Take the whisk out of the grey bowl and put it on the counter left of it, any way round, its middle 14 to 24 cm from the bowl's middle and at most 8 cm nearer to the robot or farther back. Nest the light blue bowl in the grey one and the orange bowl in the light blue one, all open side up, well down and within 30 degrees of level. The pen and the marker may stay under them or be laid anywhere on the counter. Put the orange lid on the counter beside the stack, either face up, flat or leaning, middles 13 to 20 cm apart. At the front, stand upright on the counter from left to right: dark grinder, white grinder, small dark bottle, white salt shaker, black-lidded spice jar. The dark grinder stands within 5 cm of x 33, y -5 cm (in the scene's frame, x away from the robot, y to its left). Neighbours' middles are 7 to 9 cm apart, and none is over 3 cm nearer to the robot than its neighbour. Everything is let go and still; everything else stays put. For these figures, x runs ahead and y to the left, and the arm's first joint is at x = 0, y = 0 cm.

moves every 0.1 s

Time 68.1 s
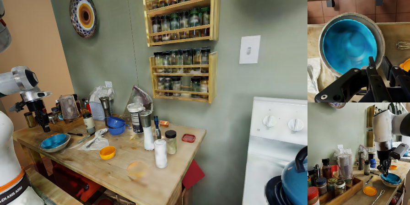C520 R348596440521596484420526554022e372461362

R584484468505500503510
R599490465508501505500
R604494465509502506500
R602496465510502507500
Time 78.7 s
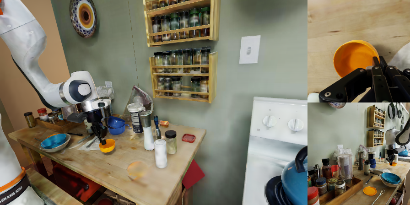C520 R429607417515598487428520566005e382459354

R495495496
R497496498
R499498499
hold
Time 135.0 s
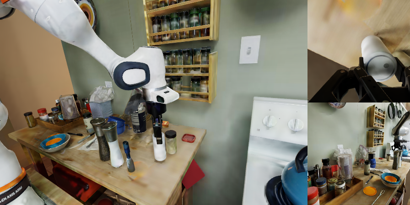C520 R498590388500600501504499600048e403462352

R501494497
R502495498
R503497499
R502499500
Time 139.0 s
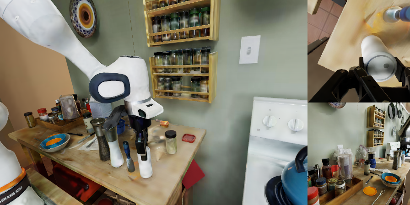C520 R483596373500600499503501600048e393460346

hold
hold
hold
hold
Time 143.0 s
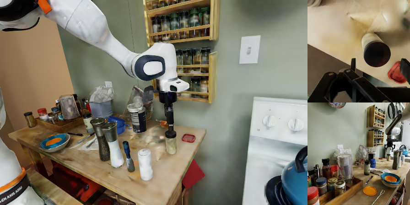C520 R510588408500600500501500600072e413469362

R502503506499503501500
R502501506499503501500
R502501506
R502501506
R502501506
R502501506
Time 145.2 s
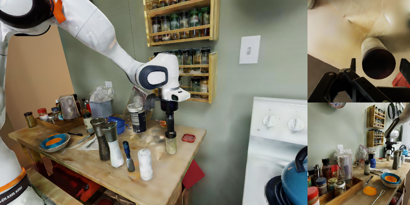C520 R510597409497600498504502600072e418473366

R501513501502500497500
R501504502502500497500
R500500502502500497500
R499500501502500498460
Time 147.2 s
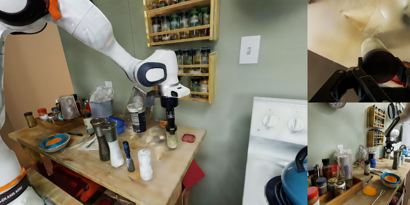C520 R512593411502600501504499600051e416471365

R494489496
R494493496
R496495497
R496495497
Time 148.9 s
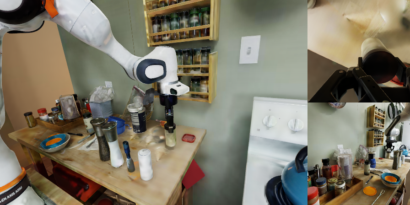C520 R510591410500600500504500600051e415470364

hold
hold
hold
R499488491
R498477483
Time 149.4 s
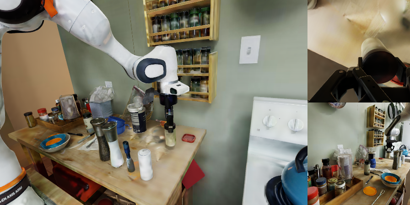C520 R510590409499600500505500600051e414470363

R495475460
R491479439
R487489419
R484498408
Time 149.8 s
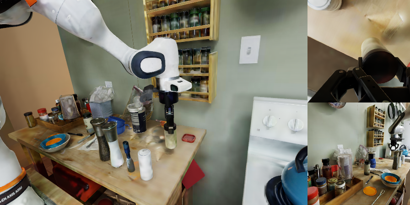C520 R509584393499600499506501600051e409466357

R480506409
R478512416500498498490
R476520435501497497490
R475525450501497497490
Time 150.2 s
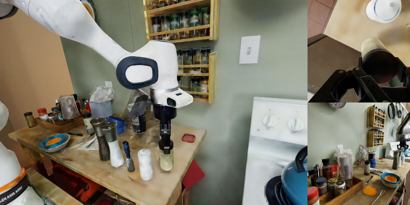C520 R504587369497600499506501600051e404463349

R482529472500497497490
R490530488500498496490
R499523498500498496490
R505517502500498496490
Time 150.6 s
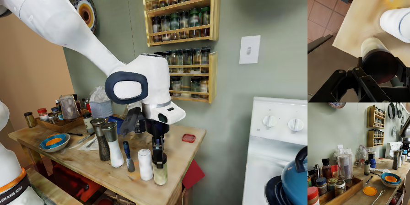C520 R497596362497600499506501600051e403462348

R509510503500498497490
R510506503500498497490
R510504503500498497490
R510504502500498497490
R510504502500498497490
R510504502500498498490
R510504502500498498490
R509504502
R510504502
R510504502
R510504502
R510504502
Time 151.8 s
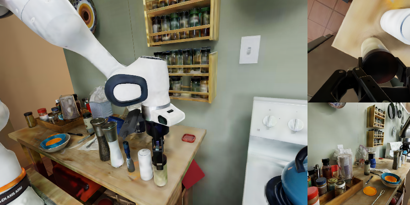C520 R497597362498600499505501600051e404462348

R510504502
R509503502
R508503501
R506501500
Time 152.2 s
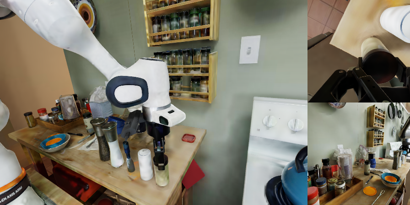C520 R498598363499600499503501600051e405463349

R505500499
R504499499
R504499499
R504499499
R504499499
R504499499
R504499499
R503499499
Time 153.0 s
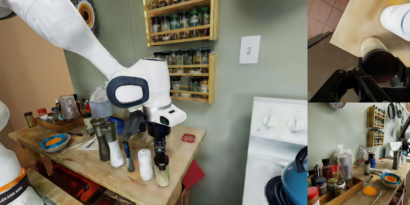C520 R499598363499600499503501600051e405463349

R502499499
R501500500
hold
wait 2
R500505501
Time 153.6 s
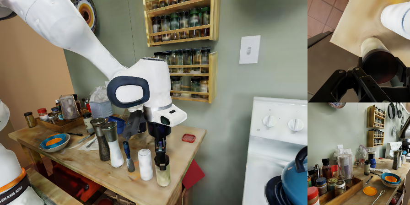C520 R499598363499600499503501600051e405463349

R500509500
R500508500
R500506500
R499503500500500500516
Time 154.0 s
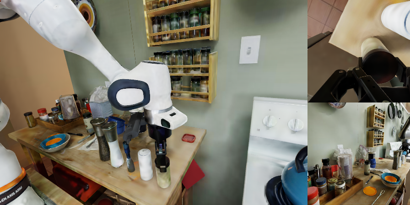C520 R499600363499600499504501600051e407463350

R500501500501500500516
R500500500501500499516
R499500500500500500510
R498500500
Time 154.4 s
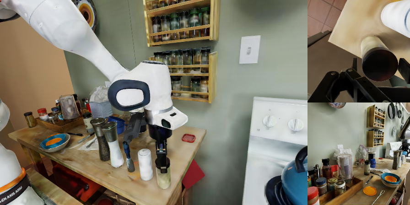C520 R500600363500600500504500600067e407463350

R497501500
R497501500
R497501499
R497501499
R497501499
R497501499
R497479499
R497458500
R490434506
R482417512
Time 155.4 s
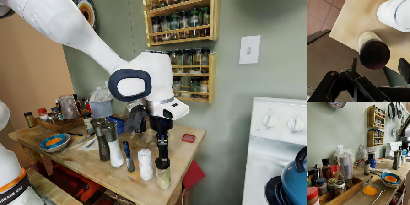C520 R501590364500600500502500600067e402462348

R471423522499502500519
R462436530499502500519
R461456527499502500515
R463472520498502501506
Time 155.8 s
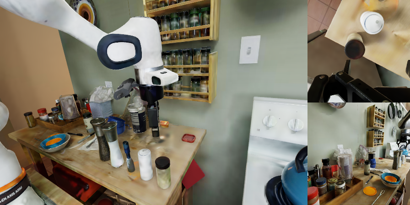C520 R495571373501600502502498600087e388459342

R472486507498502501500
R481494499497502501500
R486499495497502501500
R488501495497503501500
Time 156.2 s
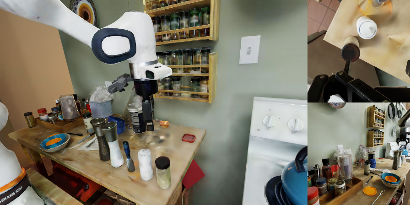C520 R492568375501600502502498600087e385458341

R489501495497503501500
R489501495498502501500
R489501496498502501500
R489501496498502501500
R489500496498502501500
R489500496498502501500
R489500496498502501500
R489500496498502501500
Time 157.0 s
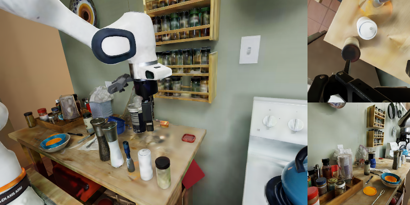C520 R492568375501600501502498600087e384458341

R489500496498502501500
R490500497
R493499498
R496499499
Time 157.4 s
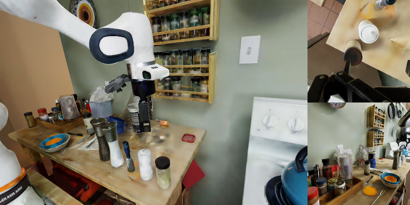C520 R490568374500600500503500600087e383458340

R498500499
hold
hold
hold
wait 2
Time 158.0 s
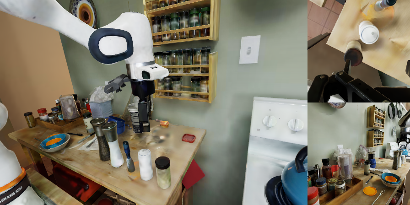C520 R489568374500600500504500600087e383458340

hold
hold
hold
hold
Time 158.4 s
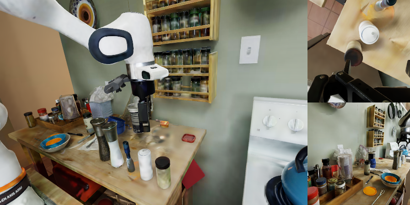C520 R489568374500600500504500600087e383458339

hold
hold
hold
hold
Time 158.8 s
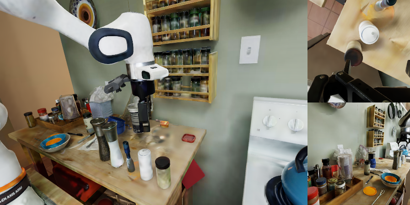C520 R489568374500600500504500600087e383458339

done
